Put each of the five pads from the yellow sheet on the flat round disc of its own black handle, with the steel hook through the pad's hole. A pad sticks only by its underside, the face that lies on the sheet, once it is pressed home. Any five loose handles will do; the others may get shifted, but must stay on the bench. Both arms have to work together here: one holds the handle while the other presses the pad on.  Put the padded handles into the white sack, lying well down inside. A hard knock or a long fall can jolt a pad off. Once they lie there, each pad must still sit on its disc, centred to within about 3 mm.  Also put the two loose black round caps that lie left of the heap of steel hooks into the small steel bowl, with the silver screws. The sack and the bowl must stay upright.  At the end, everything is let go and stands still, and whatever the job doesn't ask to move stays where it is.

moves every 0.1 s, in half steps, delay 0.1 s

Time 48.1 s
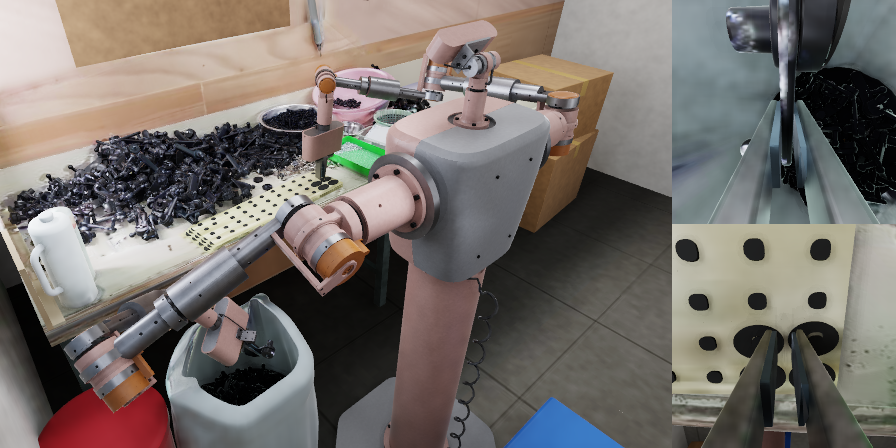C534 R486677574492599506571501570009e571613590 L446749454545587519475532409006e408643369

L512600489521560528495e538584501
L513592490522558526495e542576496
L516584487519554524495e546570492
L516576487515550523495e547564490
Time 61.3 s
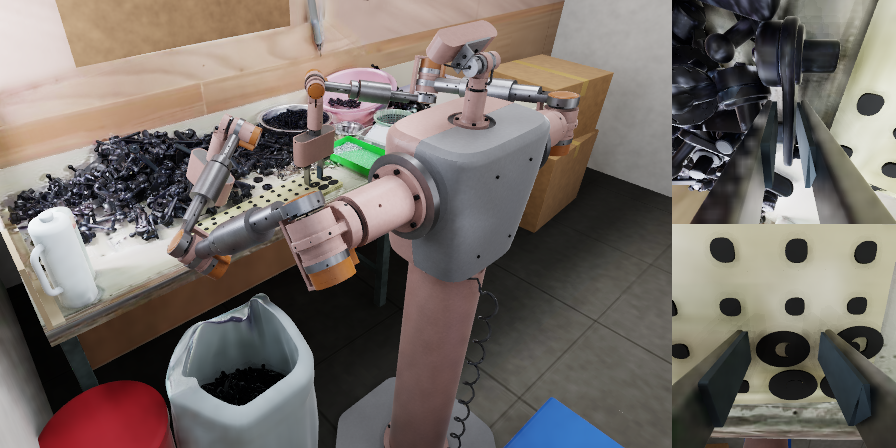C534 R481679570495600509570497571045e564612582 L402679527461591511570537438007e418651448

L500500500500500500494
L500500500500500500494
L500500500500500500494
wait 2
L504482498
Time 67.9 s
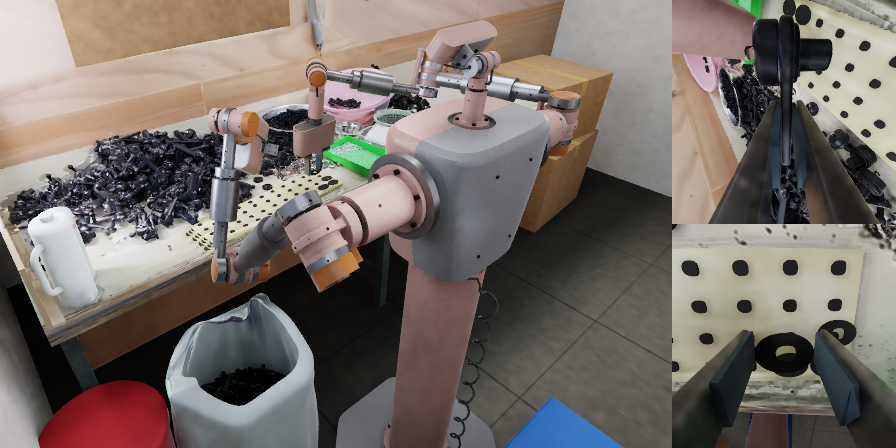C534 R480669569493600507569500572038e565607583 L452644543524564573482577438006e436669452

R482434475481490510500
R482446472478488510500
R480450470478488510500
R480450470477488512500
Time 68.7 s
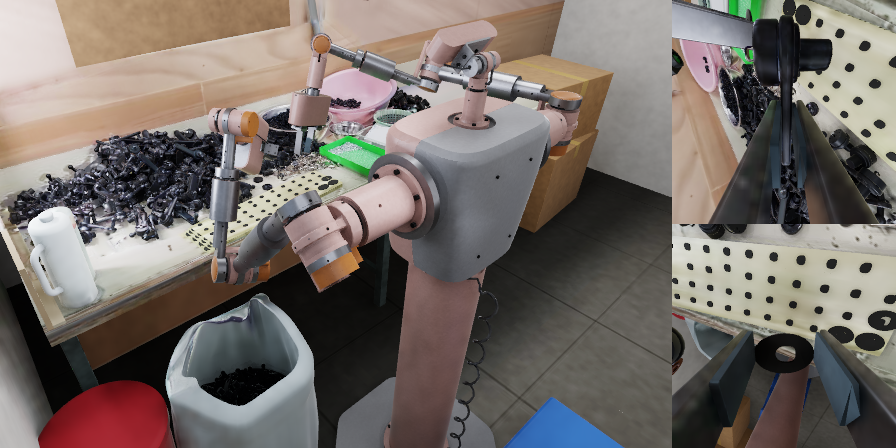C534 R473647557479594473553534578038e565603583 L452644543524564573482577438006e436669452

R480450470478488510500
R479450469477488512500
R479452469477488512500
R480450468477488512500
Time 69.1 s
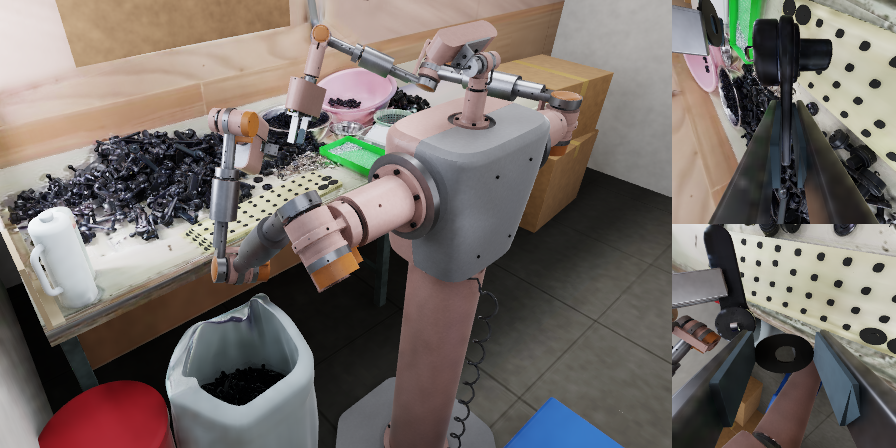C534 R469637551475586456542551576038e564602581 L452644543524564573482577438006e436669452

R487474478485494506500
R491498489e496490492
R492506491
R492506494499498502500
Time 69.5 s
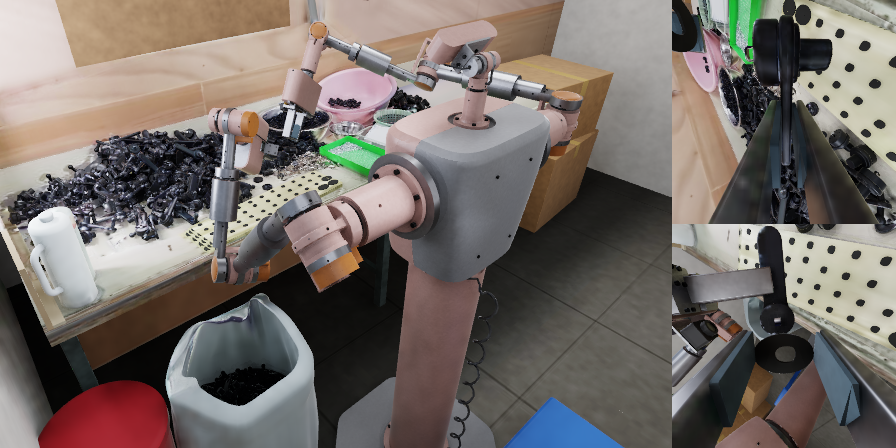C534 R466634548474582449538557573038e562601579 L452644543524564573482577438006e436669452

R494506492
R497504495
hold
hold
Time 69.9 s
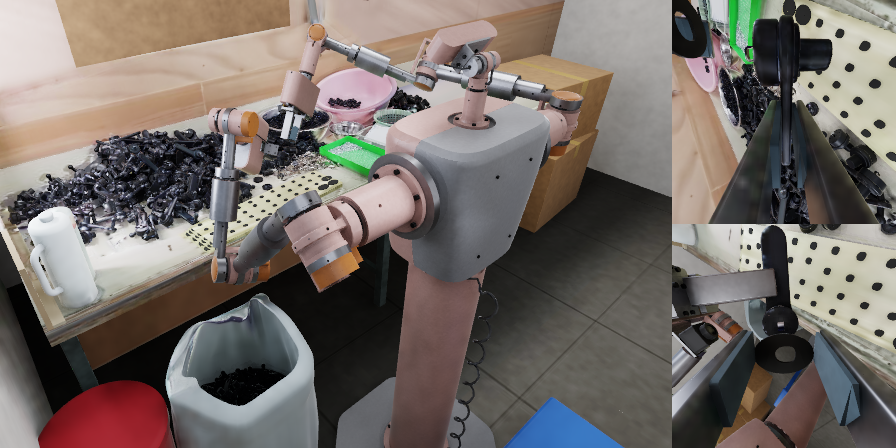C534 R465634547474582449537557573038e561600577 L452644543524564573482577438006e436669452

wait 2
R487512494
R475522489
R479520488
R489518488
R493516489
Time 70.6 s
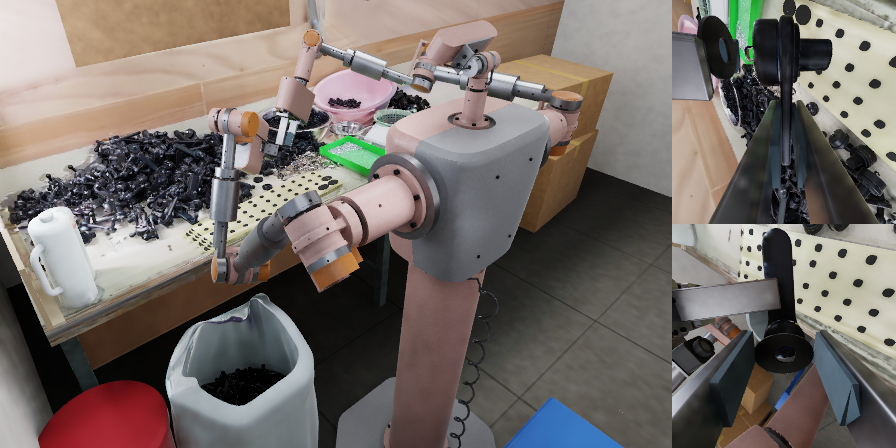C534 R461638544474581448537558573038e559601574 L452644543524564573482577438006e436669452

R496510492
R498510493
R498510493
R498508493
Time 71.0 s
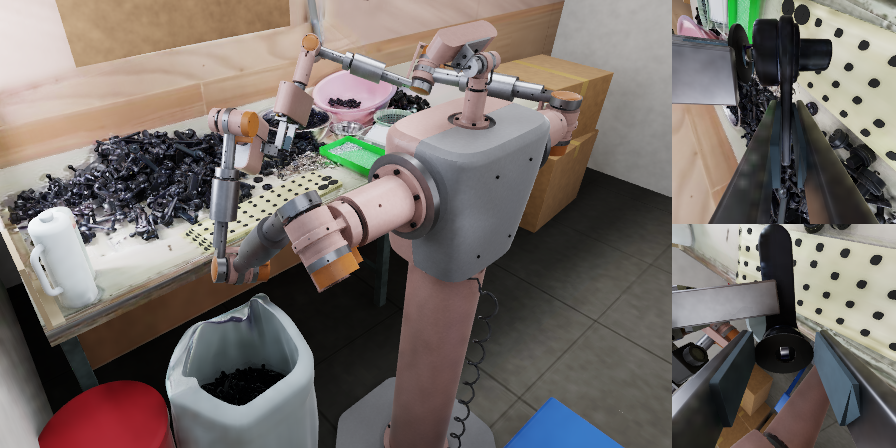C534 R461640543474582449537558573038e559602574 L452644542524565573481576438006e436670452

R498508493
R498510493
R500508494
R498504496
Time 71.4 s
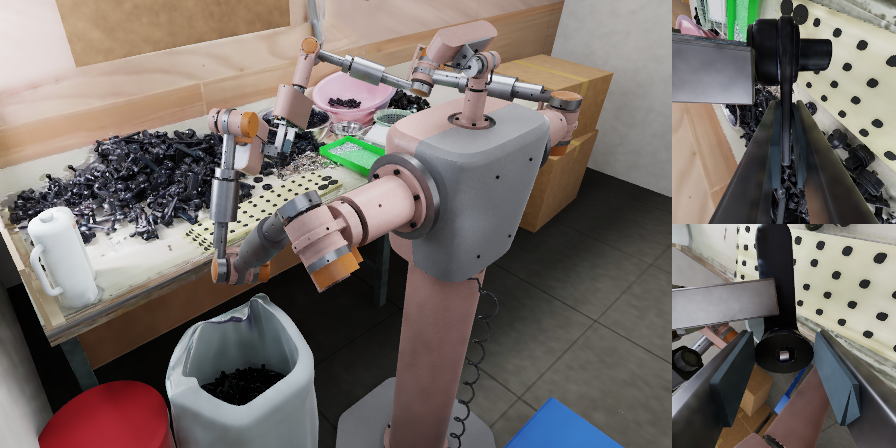C534 R460642542474582449537557573038e558603574 L452645542524565572481576438006e436670452

hold
hold
hold
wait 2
R501500498500500500521
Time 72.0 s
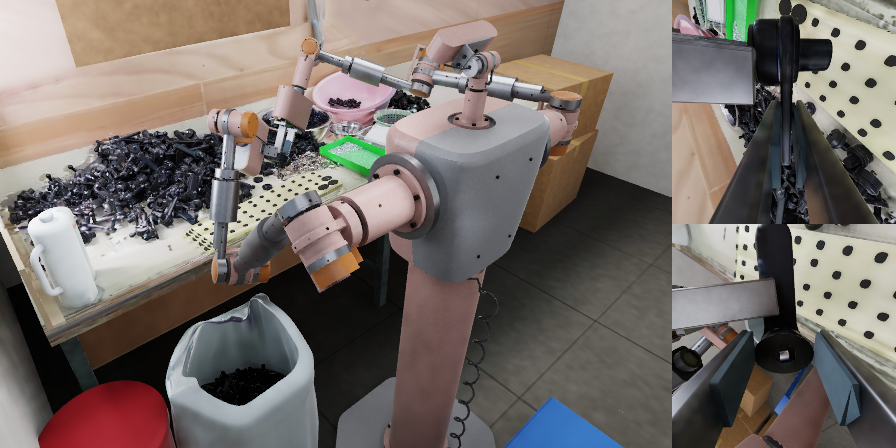C534 R460642542474582449537558573046e558604574 L452645542524565572481576438006e436670452

R501500498500500500521
R500500500500500500505
hold
hold
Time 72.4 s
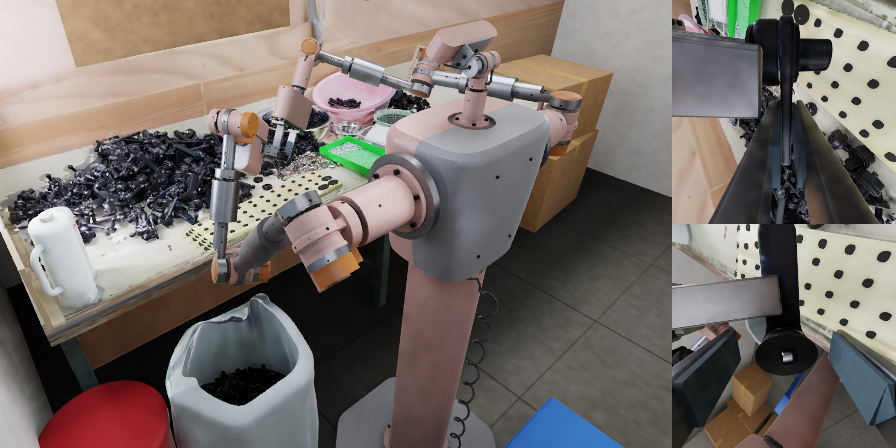C534 R461642542474582449537557573059e559603575 L452645542524565572482576438006e436670452

hold
R507478514
R515458528
R532470540505504497495
R545494549514508493495
R534502537511504496494
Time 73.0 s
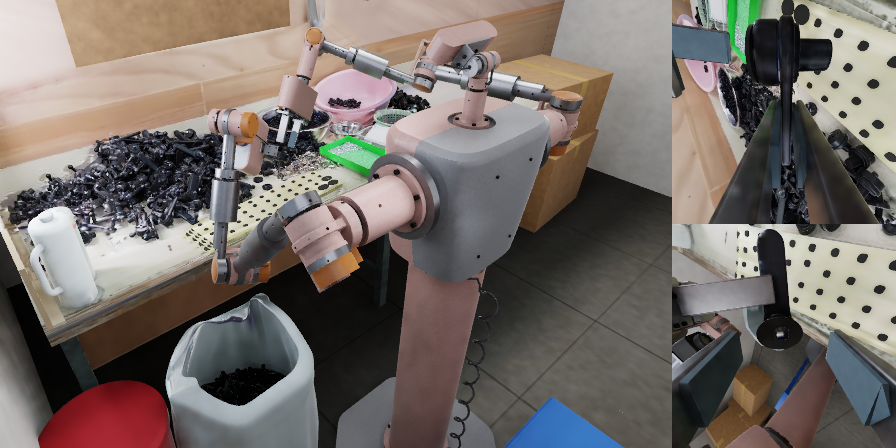C534 R466637548474584453541554574055e562601578 L452645542524565572482576438006e436670452

R526524535512506495494
R529544540518510491494
R532552543521510491495
R522536529512506495500
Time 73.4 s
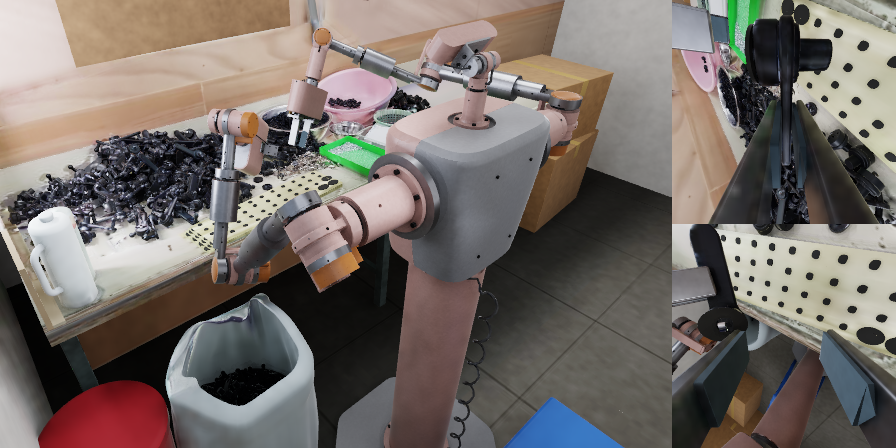C534 R473645557477591465548542577046e567604586 L452645542524565572482576438006e436670452

R521536528512506495500
R527546536518508491500
R532552543521508491500
R521534528512506495500
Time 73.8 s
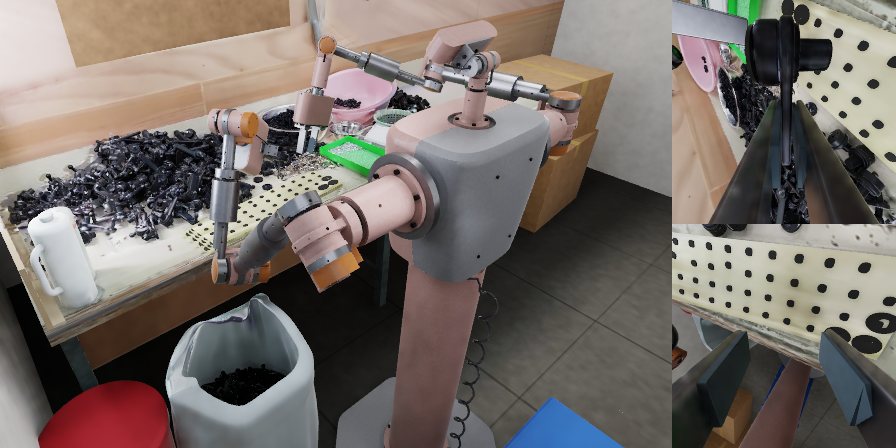C534 R477653563480595476554531578046e570606589 L452645542524565572482576438006e436670452

R521534528512506495500
R529546537518510491500e517496517
R532554543519510490500e517498517
R522536529514506493500
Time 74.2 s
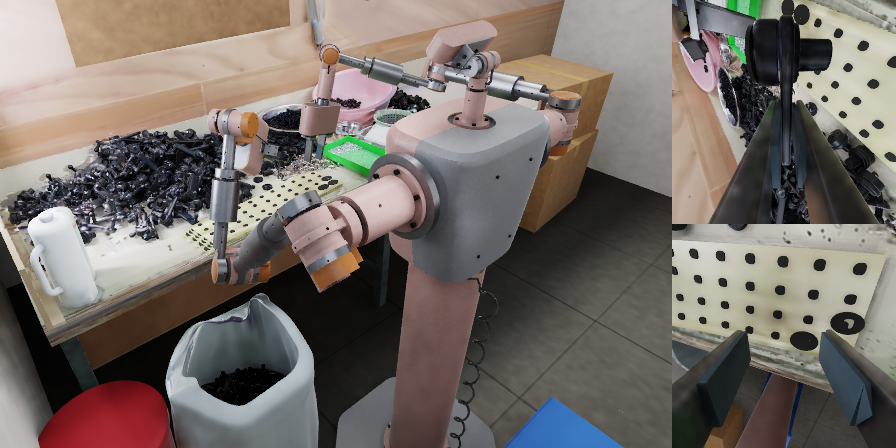C534 R483662570484598488561519577046e573607592 L452645542524565572482576438006e436670452

R521534528514508493500
R526542535516510493500
R527542536516508493500
R522534529514506493500
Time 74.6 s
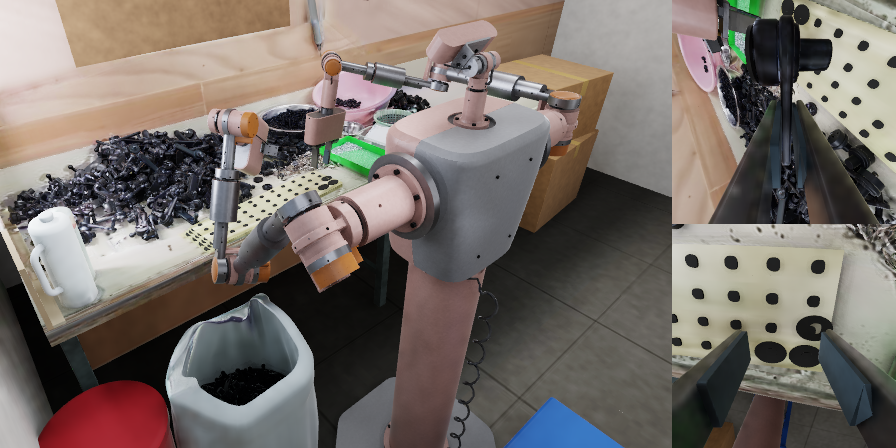C534 R488670577489599501567507574046e575608594 L452645542524565572482576438006e436670452

R511520515507502495500
R506520508503502497500
R506524508
R506522508504502498500
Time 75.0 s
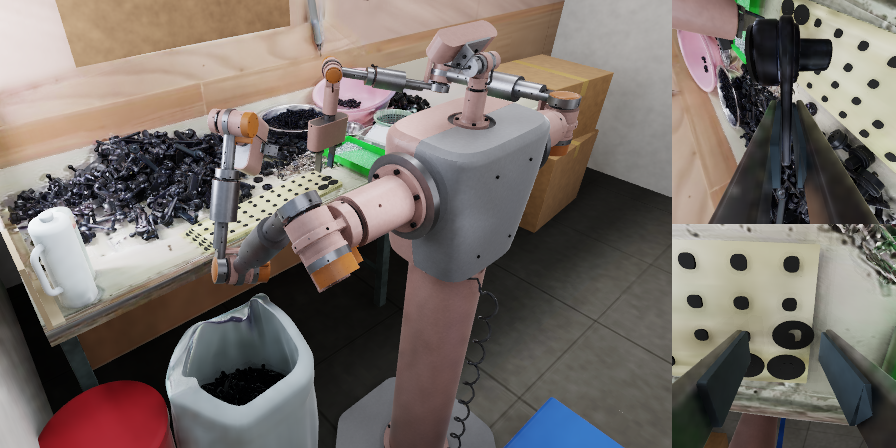C534 R489674579491600503568504573046e576609595 L452645542524565572482576438006e436670452

R505518507
R505512504
R502510501
R502512501
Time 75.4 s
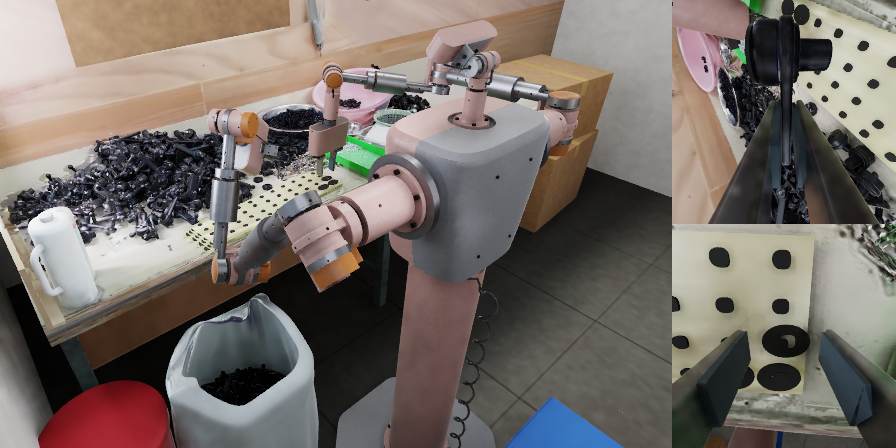C534 R490677580491599505568503573046e576610595 L452645542524565572482576438006e436670452

R500512500
R500512500
R500512500
R500506500
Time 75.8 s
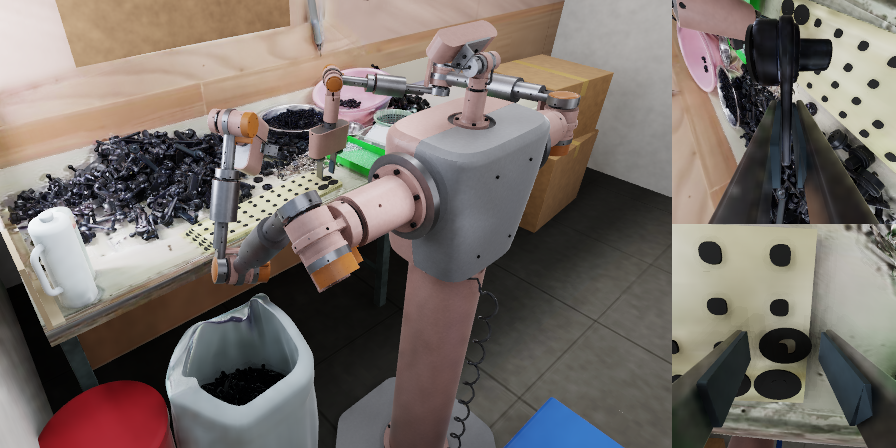C534 R490679580491599505568503573046e576611595 L452645542524565572482576438006e436670452

hold
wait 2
L501502498e497498497
L505506497499504502495e489498491
L511512491497508500495e478496479
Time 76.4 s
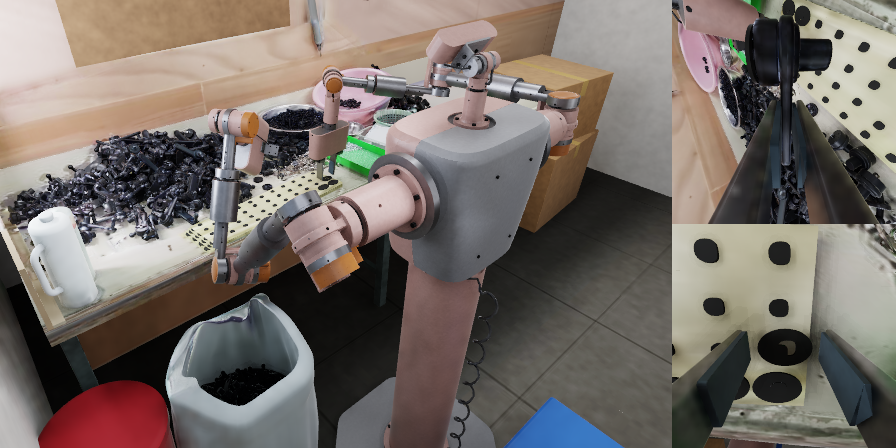C534 R490680580491599505568503573046e576612595 L453645542525565572481576438006e434670450

L513520485497512500495e469496466
L518528479497516500495e459496452
L522534471494516498495e451492443
L525542461491518495495e446486434
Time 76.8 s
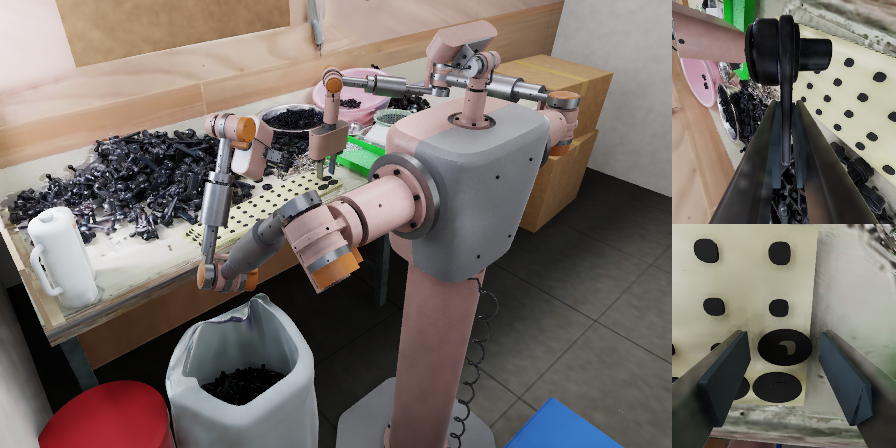C534 R490680580491599505568503573046e576612595 L458649538533566568475575439006e427668442

L527548449488520493495e442480423
L529554438485520490495e440474413
L532556428483518486495e441468406
L530556418480514480495e443460397
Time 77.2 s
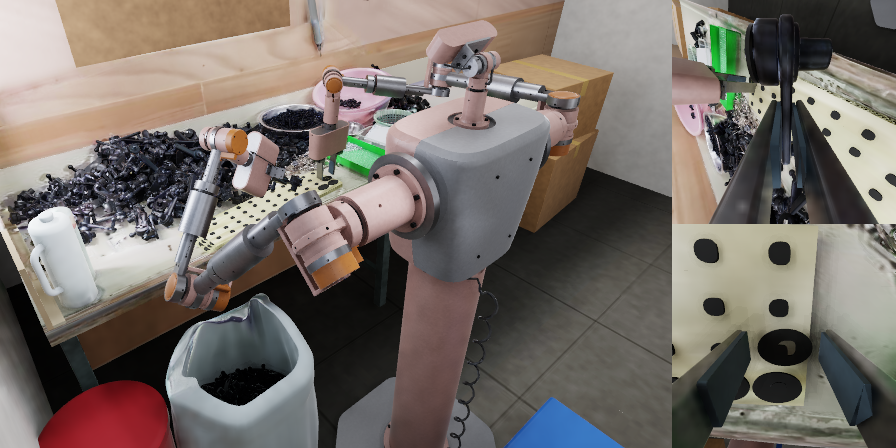C534 R490680580491599505568503573045e576612595 L465659526548568555472572436006e415662425

L529552409477512475495e447450392
L524546406475506471495e452442389
L519538403472498468495e457434386
L514530405470492464495e466426388
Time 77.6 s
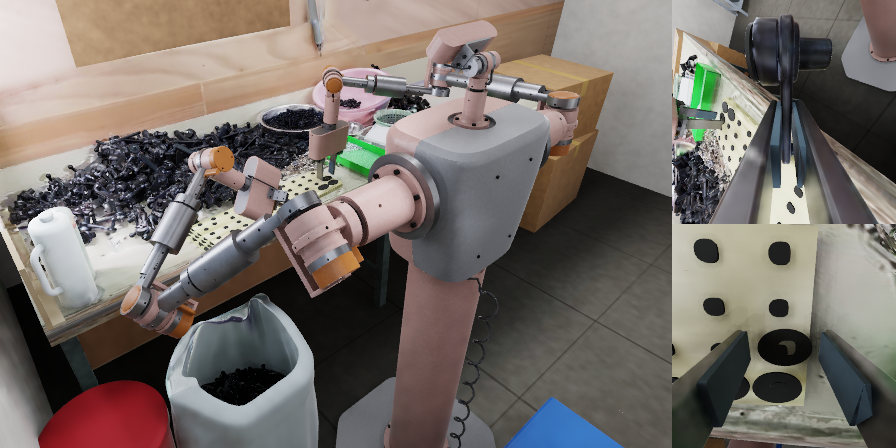C534 R490680580491599505568503573045e576612595 L472669505567563539486563424006e405649400

L508522410468486463495e475420390
L497514419468478463495e482414394
L487506432468470463495e491408399
L478504442469464466495e499406405
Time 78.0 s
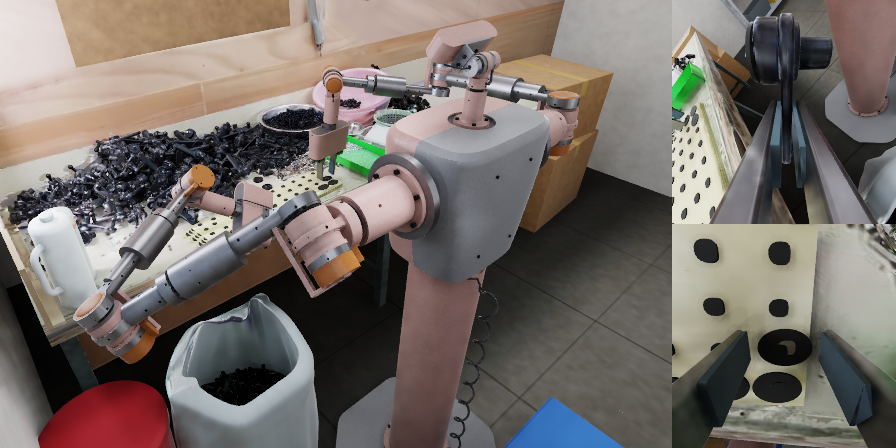C534 R490680580491599505568503573045e576612595 L472670491576552538512548413006e402634382

L466504450470460467495e507404411
L455504460470456470495e513404419
L446508468471452476495e520406430
L439510470473452480495e523410438
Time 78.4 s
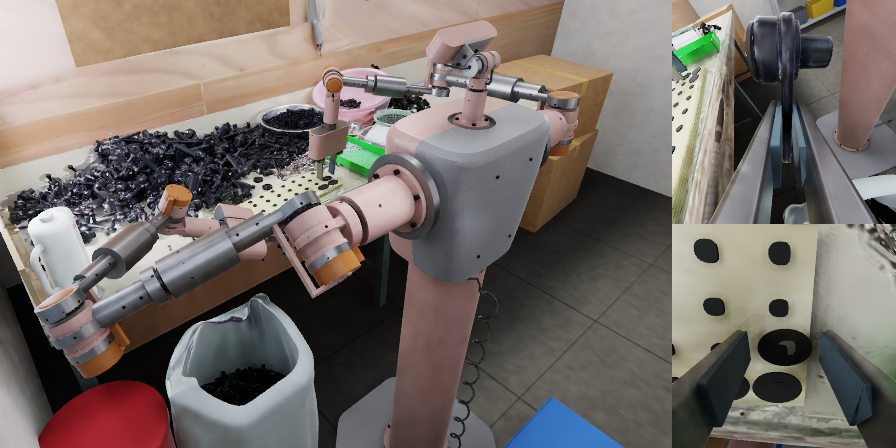C534 R490680580491599505568503573045e576612595 L462671482571544555552520417006e404613364

L435512472476452482495e527416447
L434514473479456485495e526426457
L437516473481460489495e527434465
L442514475484464491495e523444472
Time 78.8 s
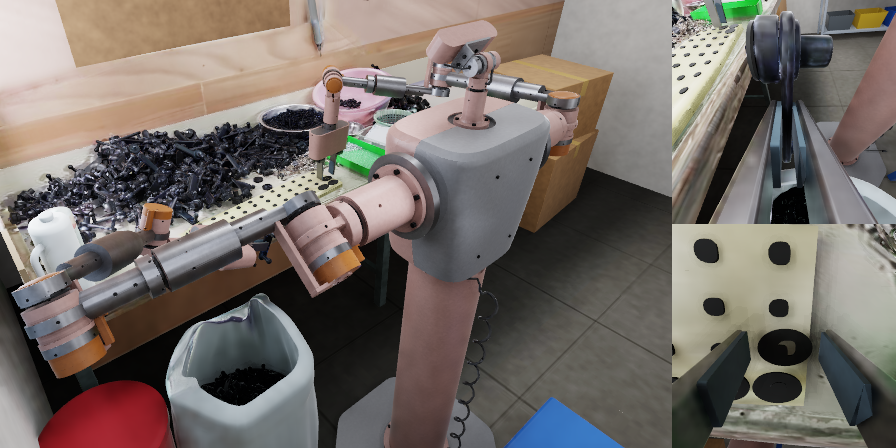C534 R490680580491599505568503573045e576612595 L450674477557546568576502435006e409599356

L451510480487470494495e521456478
L464508483490480497495e514468486
L479506488494488498495e508480494
L492504494e504492498
